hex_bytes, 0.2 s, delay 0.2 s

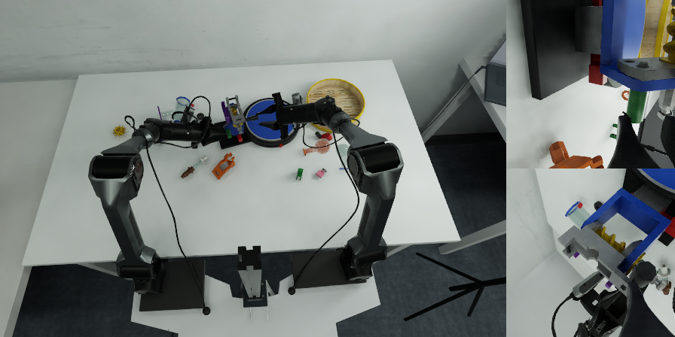R 17 771 587, -82 50 27, 21 71 -67, 27. L -123 820 559, 83 49 26, 47 -87 14, 25. Camera 924, -1 89 46, 100 1 0

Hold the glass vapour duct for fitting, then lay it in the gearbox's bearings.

7FB7FB805800800800B7E800805803800800800BC1
